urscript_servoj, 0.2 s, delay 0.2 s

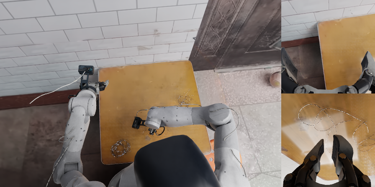R joints -11 -73 -26 -89 -6 11 65, 346 -33 43, 0 0 -100, 92 -40 0, 14. L joints 62 -61 -78 -112 58 15 -76, 560 251 358, 81 -11 -58, -14 -99 0, 126. Camera 45 56 1300, 40 -3 -91, -10 -99 -2
servoj([-0.1867, -1.2767, -0.4565, -1.5599, -0.0973, 0.1984, 1.1400]) # right
rq_move(226) # right
servoj([1.0838, -1.0704, -1.3565, -1.9488, 1.0081, 0.2567, -1.3305]) # left
rq_move(0) # left

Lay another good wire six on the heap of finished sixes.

servoj([-0.1730, -1.2276, -0.4704, -1.5834, -0.1112, 0.1588, 1.1267]) # right
rq_move(225) # right
